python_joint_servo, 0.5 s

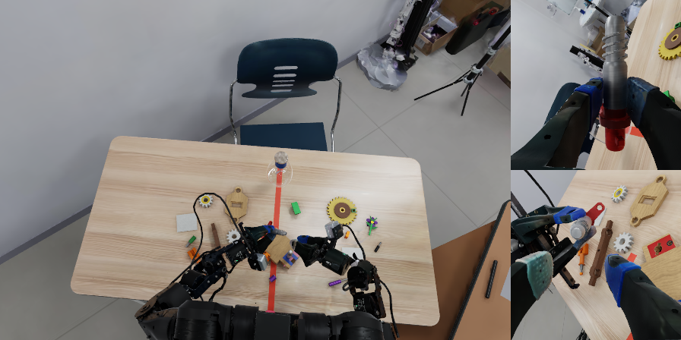R joints -12 30 -2 109 76 21 -49, 258 -50 233, 46 84 -31, 50 -53 -69, 37. L joints -6 -38 45 89 25 9 -26, 290 15 205, 60 -80 -2, -46 -32 -83, 16. Camera -28 50 1249, 44 3 -90, 9 -100 1
right.servo_j([-0.212, 0.518, -0.041, 1.903, 1.322, 0.372, -0.856])
right.gripper.move(0.037)
left.servo_j([-0.110, -0.668, 0.778, 1.558, 0.444, 0.161, -0.458])
left.gripper.move(0.016)

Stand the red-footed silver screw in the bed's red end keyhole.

right.servo_j([-0.192, 0.493, -0.055, 1.894, 1.232, 0.437, -0.840])
right.gripper.move(0.036)
left.servo_j([-0.110, -0.670, 0.780, 1.558, 0.445, 0.161, -0.458])
left.gripper.move(0.000)
